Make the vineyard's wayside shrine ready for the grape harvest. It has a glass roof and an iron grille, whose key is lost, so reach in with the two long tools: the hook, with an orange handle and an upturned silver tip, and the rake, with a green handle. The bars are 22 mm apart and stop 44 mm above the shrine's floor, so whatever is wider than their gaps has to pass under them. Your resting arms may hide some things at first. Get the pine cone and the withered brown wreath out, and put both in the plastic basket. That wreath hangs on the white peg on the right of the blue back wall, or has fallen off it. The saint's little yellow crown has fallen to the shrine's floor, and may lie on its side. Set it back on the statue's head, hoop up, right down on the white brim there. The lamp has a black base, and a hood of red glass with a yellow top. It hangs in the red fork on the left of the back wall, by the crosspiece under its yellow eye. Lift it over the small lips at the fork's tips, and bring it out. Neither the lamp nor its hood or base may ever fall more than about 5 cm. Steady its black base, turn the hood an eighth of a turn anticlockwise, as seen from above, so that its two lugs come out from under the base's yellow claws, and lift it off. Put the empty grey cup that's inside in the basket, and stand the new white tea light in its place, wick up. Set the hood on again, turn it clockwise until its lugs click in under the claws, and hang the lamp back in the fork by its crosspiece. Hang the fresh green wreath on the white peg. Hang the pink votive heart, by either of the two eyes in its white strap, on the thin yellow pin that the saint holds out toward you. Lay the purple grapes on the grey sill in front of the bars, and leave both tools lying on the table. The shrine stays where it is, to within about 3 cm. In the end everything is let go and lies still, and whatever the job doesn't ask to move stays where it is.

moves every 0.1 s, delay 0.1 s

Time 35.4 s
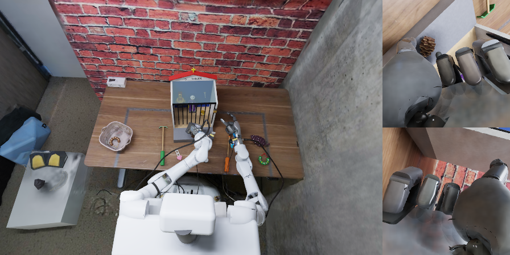C563 R563828440422484561453452426094e593799294 L514843413474597496466495594048e466795318

L499515505
L500508503499500500495
L500503501499500500495
L501499501500500500489
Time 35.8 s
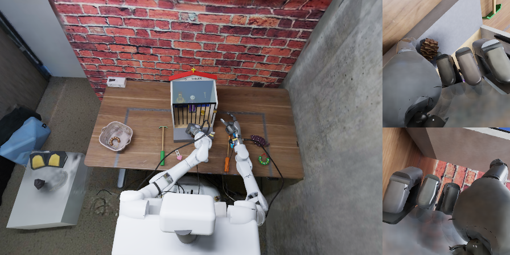C563 R563828440422484561453452426094e593799294 L513848415474596495465495594047e468794318

L501499500500500500489
L501499500500500500489
L501499500500500500489
L500500500500500500489
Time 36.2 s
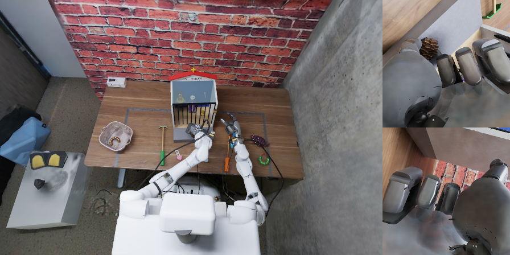C563 R563828440422484561453452426094e593799294 L513847415474597495465496594029e468794318

L500500500500500500489
L500500500500500500489
L500500500500500500495
L500500500500500500495
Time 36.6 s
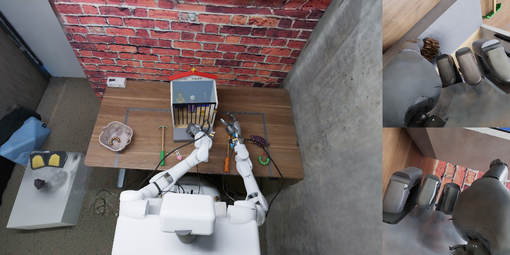C563 R563828440422484561453452426094e593799294 L514847415474597495465495594026e468794318

L500500500500500500495
L500500500500500500505
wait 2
L496484494
L493468489
L476467490502501498500
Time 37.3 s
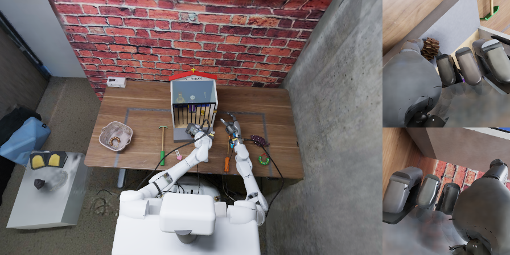C563 R563828440422484561453452426094e593799294 L513844413474596494465496593026e466795318

L459476491502501497500
L444486491501500497500e457518479
L442489491e460516475
L442493491500500497500
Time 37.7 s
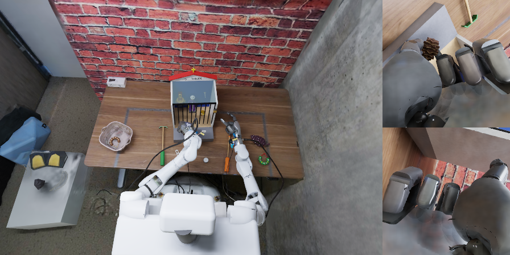C563 R563828440422484561453452426094e593799294 L498834410477597496466496594026e452799315

L441494492500500496500
L437494495502499497500
L437494496502499497500
L437497496501500497500e460499474
